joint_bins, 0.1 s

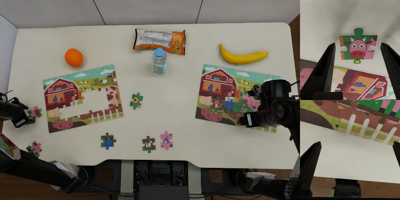R joints -2 97 -71 65 0 -7, 221 -331 68, 0 1 -100, 11 -99 -1, 97. L joints 38 117 -84 58 1 -85, 247 531 23, 0 0 -100, 84 55 0, 62. Camera 147 -2 849, 19 5 -98, 1 -100 -5

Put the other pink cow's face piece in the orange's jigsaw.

128 128 128 128 128 128 255 128 128 129 127 128 128 162
